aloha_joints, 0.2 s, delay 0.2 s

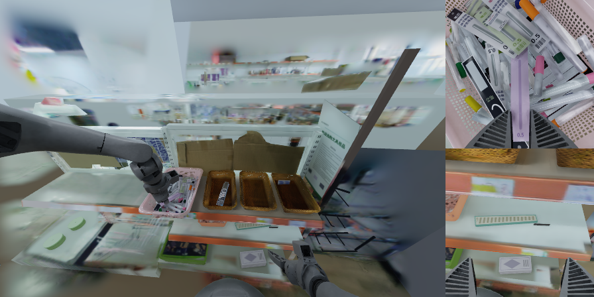R joints -107 -1 3 -142 1 -45 2, 300 -245 -35, 64 0 -77, 1 -100 0, 119. L joints -64 56 142 -113 -99 51 25, 500 335 81, 28 16 -95, -66 -69 -31, 23. Base. Camera 54 24 676, 85 -1 -52, -2 -100 -2
[-1.124, 0.975, 2.484, -1.976, -1.734, 0.883, 0.444, 0.19, -1.870, -0.019, 0.050, -2.474, 0.025, -0.781, 0.032, 0.99, 0.000, 0.000, 0.000]

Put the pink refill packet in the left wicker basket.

[-1.153, 0.920, 2.468, -1.910, -1.756, 0.992, 0.310, 0.15, -1.870, -0.019, 0.050, -2.473, 0.025, -0.781, 0.032, 0.99, 0.000, 0.000, 0.000]
